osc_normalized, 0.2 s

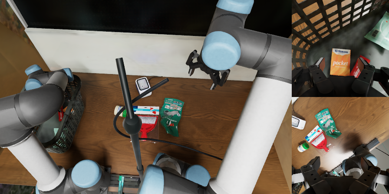R 276 -203 576, 0 0 -100, -66 -75 0, 85. L 407 515 102, -26 -36 -90, -81 59 -1, 70. Camera -145 -12 1081, 55 2 -83, 5 -100 1

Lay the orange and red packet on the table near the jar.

[0.000, 0.000, 0.000, 0.000, 0.000, 0.000, -1.00, 0.002, -0.003, -0.111, 0.000, -0.011, -0.015, -0.65]
